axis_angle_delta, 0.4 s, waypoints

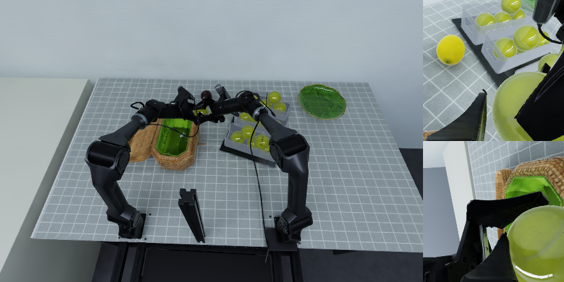R 420 51 195, 15 84 -52, -13 -50 -85, 62. L 418 45 200, 38 -77 -52, -77 -57 28, 91. Camera -166 -21 934, 52 2 -86, 3 -100 -1

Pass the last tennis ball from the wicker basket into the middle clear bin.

right position: 1.4 -10.9 0.9; rotation: -0.95 -0.15 -0.27 12.5; gripper: 3.0
left position: -4.6 9.7 4.7; rotation: 0.52 -0.29 0.80 14.4; gripper: 9.2
